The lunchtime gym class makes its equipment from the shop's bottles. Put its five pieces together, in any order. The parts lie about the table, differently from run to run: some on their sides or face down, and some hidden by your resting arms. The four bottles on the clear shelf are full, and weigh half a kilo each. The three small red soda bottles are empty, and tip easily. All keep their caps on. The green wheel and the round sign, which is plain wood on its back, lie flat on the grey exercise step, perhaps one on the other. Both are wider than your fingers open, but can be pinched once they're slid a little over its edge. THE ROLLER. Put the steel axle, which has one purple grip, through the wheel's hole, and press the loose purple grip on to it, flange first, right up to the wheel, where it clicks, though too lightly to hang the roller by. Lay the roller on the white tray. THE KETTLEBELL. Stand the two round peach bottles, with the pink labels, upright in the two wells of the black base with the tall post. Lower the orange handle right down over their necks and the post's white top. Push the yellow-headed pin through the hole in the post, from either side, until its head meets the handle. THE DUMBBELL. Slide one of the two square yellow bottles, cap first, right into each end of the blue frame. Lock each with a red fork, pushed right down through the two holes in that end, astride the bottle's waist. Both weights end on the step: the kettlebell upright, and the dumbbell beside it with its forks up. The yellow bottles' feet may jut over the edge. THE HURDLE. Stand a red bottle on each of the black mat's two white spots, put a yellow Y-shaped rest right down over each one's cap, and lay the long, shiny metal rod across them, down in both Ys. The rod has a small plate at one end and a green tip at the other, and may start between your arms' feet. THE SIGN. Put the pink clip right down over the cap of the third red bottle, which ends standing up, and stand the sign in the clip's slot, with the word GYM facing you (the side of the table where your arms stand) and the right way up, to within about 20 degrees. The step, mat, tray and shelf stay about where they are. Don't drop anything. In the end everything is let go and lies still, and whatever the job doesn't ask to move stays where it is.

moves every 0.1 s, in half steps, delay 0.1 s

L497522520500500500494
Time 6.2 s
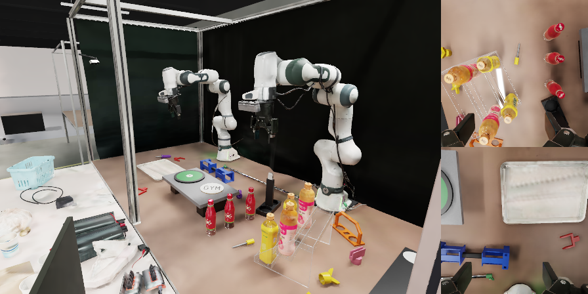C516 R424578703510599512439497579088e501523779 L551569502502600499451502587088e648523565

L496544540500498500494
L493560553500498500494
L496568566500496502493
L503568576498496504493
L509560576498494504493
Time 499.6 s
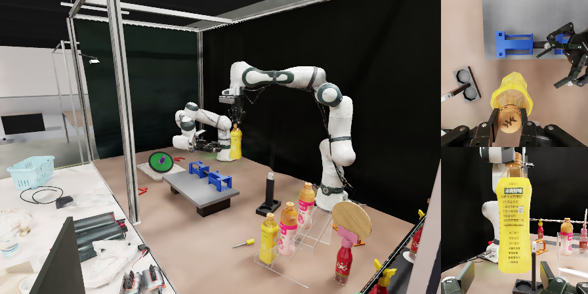C516 R511610620593504463463502407083e442580762 L529573611498600502440498580030e645523582

R496474472492510494500 L498502496
R490474475494510494500
R485474477494510494500
R481472479494510496500 L500502496
R479472479494510496500 L500502496
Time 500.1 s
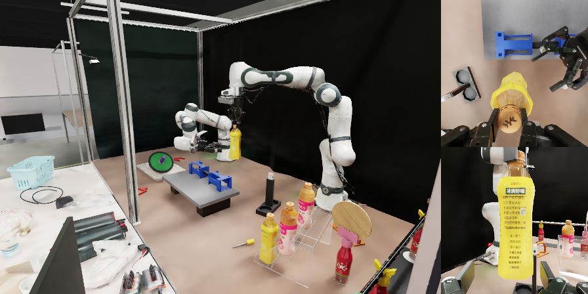C516 R514611619593503463463501407083e442582761 L529574611499600502441498580030e644523582

R479470479496510496500
R479470481496510496500
R479472481496510496500
R479472481496510496500
R479472481496510496500
R479472481496508498500
R481472481496508498500
R481476485496508498500
R481480487496506498500
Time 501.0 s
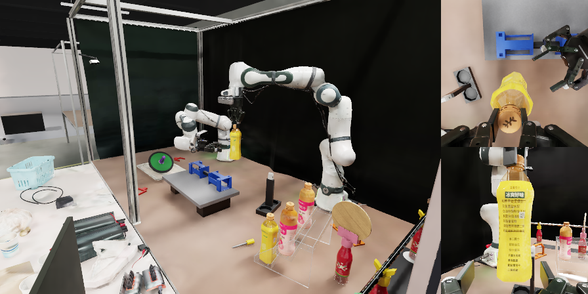C516 R514609618592502462462501408083e442582761 L529574610499600502441498581030e644523581

R481482489496506498500
R481482489496506496500
R481482489496506498500
R481482489496506498500
R481480489496506498500
R481480489496506498500
R481480489498506498500
R484484493
R490490495
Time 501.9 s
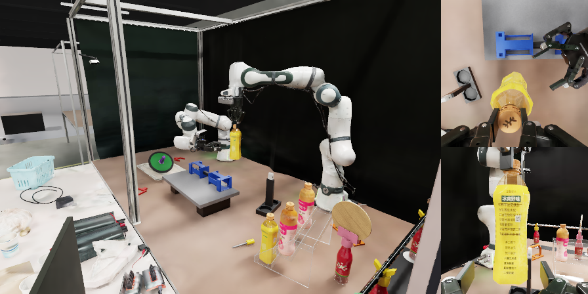C516 R512608617592501460460500408083e442582761 L529574610499600502441498581030e644524581

R494496496
R496496496
R496496496
R496496496
R496496496
R496496496
R498498498
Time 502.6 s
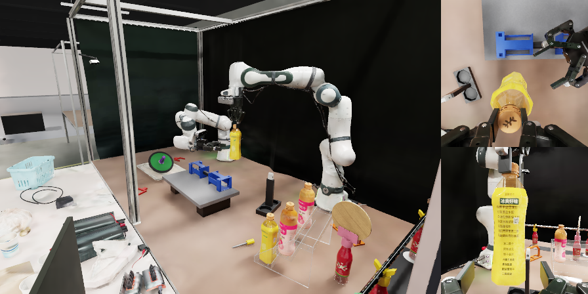C516 R512607617591501459459499409083e442582761 L529574610499600502441498581030e644524581

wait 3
R525498488
R553496477502502502500
R574496469
R584498467504500504500
R576500471506500504500
R561500474506500502500
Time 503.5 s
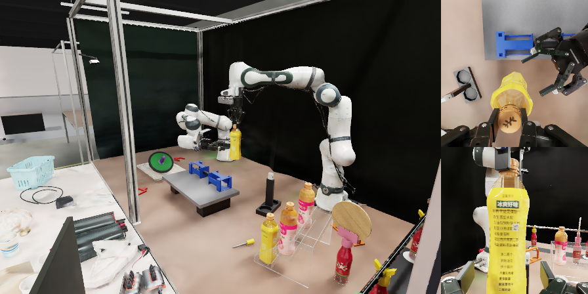C516 R520606613591501458458499409083e443583757 L529574610499600502441498581030e644524581

R543502481
R531502484
R523502487
R521502485
R521500485
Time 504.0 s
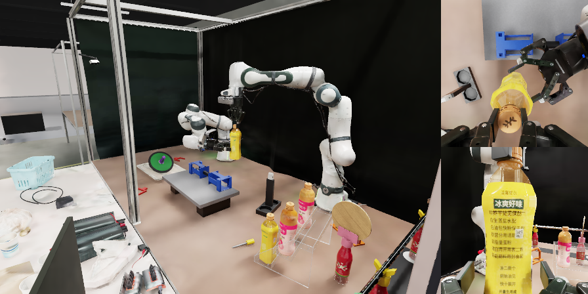C516 R528606611591502458458500409083e445583753 L529574610499600502441498581030e644524581

R519500485
R521500485
R521500483
R515500485
R511500485
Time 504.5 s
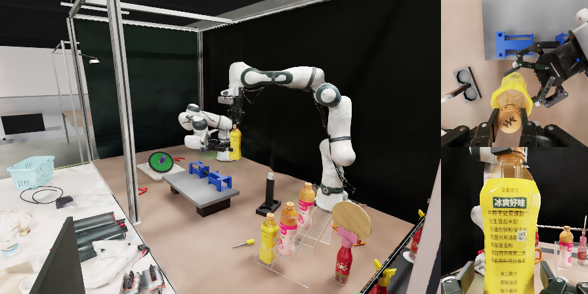C516 R531606610591503458458500409083e446583751 L529574610499600502441498581030e644524581

R505498488
R503498488
R503498488
R503498488
R503498488
R503498488
R503500490
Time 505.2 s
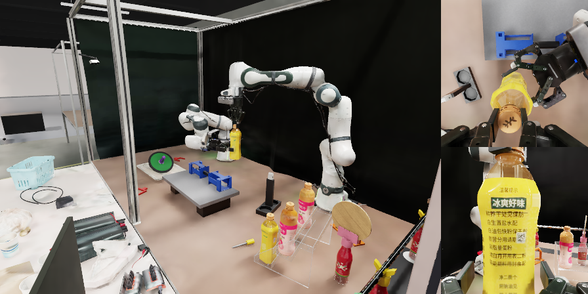C516 R532606609591502458458501409083e447583751 L529574610499600502441498581030e644524581

R502502494
R500504498
R498506500
R498506500
R498506500
R498506500
R498506500
R500504500
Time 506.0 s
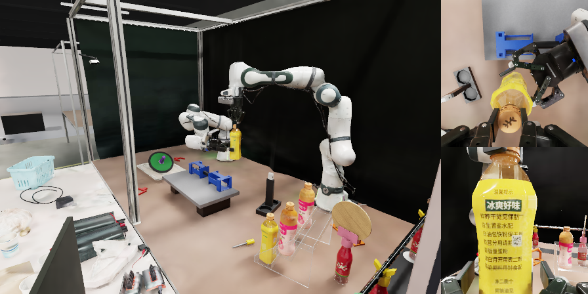C516 R532606608591502458458501409083e447583750 L529574610499600502441498581030e644524581

hold
hold
hold
R500500500500500502460
R500500500500500502460
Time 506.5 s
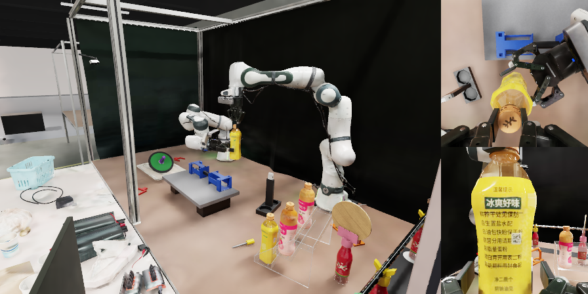C516 R532606608591503458458501409082e447583750 L529574610499600502441498581030e644524581

R500500502500500502460
R500500502500500502460
R500500502500500502460
R500500502500500502460
R500500502500500502460 L500500502500500500524
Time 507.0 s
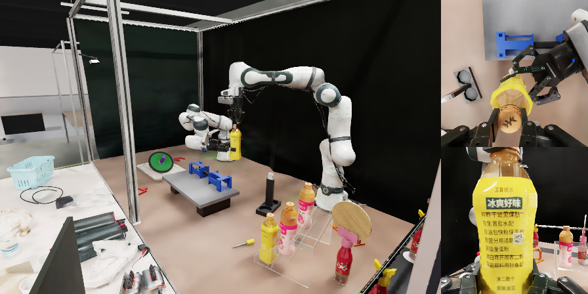C516 R532606608591503458458501409056e447583750 L529574610499600501441499581030e644524581

L500500502500500500524
L500500502500500500524
L500502502500500500518
R502488502 L502508500500500498506
R502482502 L504512500
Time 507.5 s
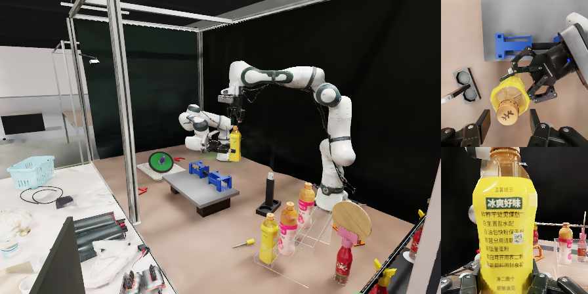C516 R532609608591503458458502409056e447583750 L528572611498600502441498581054e644524582

R502482502 L504512500
R502484502 L504512500
R500490502 L504512500
R500496502 L504512500
L502512500
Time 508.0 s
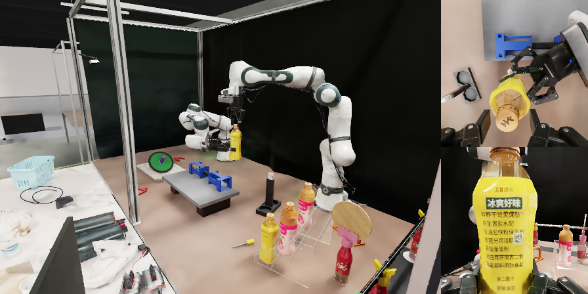C516 R532606608591504458458501409056e448582750 L528572611499600502441498581054e644524582

L500512500
L500504500
L500496500
L500480500
L498464500
L496438500
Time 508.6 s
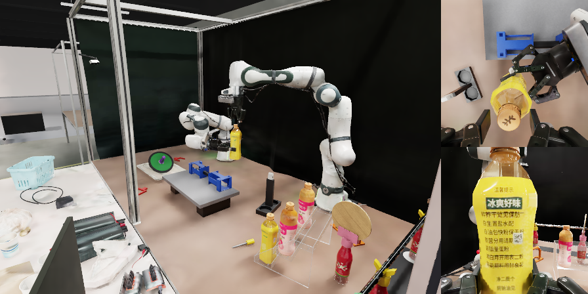C516 R532606608591504458458500409056e448582750 L529572610500600501441499581054e643524582

L494420500
L488406503
L484400503
L480412503
L476426505
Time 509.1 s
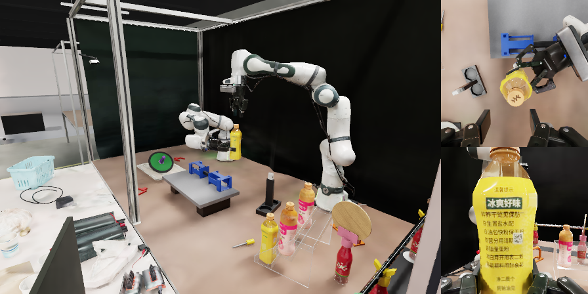C516 R532606608591504458458501409056e448582750 L532556610499600501441499581054e641524582

L474456506
L474480508
L478494507
L484500507
L488498505
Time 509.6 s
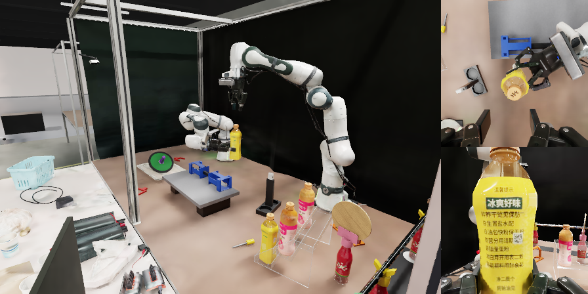C516 R532607608591504458458501409056e448582750 L530549610500600502442498581054e634527582

L490496505
L492496504
L490498505
L490498505
L490498503
L490498503
L490498503
L490498503
L490500505
